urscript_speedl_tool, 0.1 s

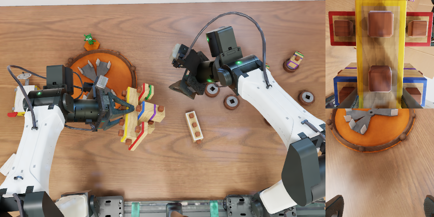R 40 713 340, -69 69 22, 34 5 94, 75. L -95 683 223, 86 49 14, 44 -85 30, 31. Camera 887, 0 95 32, 100 0 0

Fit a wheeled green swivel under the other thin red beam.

speedl(in_tool([-0.154, 0.229, 0.069, -1.20, 0.12, 0.54]), a=5) # right
rq_move(44) # right
speedl(in_tool([0.000, 0.000, 0.000, 0.00, 0.00, 0.00]), a=5) # left
rq_move(255) # left
